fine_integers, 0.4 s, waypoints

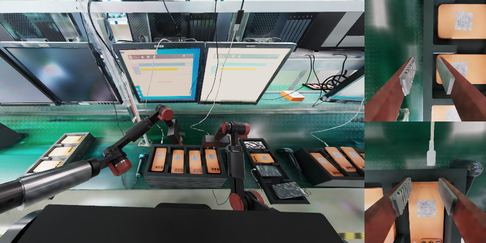R 509 -185 183, 29 0 -96, -2 -100 0, 39. L 531 20 206, -1 -35 -94, -100 -1 1, 32. Base. Head 0 41. Camera 108 -3 789, 73 2 -68, 3 -100 -1
50933,-18543,18266,-31059,344,-4674,3875,53084,1978,20564,20339,-20181,3521,3156,0,0,0,0,7196

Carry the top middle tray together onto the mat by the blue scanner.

50516,-19184,21275,-31139,265,-4013,3810,53082,1982,20571,20372,-20169,3536,3037,-8,-4,-3,-1,7190
